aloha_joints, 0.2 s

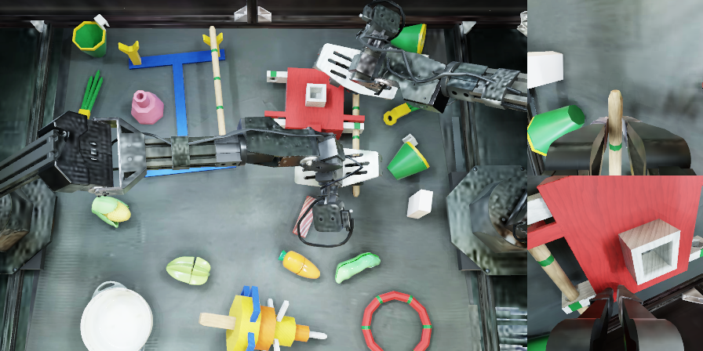R joints -36 3 33 -21 32 91, 264 -162 72, 39 19 -90, 27 91 31, 2. L joints 8 51 -38 -6 48 103, 76 -198 37, -2 -49 -87, 4 87 -49, 10. Camera -151 -21 908, 26 0 -97, 0 -100 0
[0.142, 0.893, -0.657, -0.105, 0.830, 1.791, 0.16, -0.630, 0.058, 0.573, -0.371, 0.563, 1.585, 0.03]

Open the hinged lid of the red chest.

[0.092, 0.861, -0.606, -0.087, 0.809, 1.738, 0.00, -0.630, 0.058, 0.579, -0.375, 0.561, 1.587, 0.01]
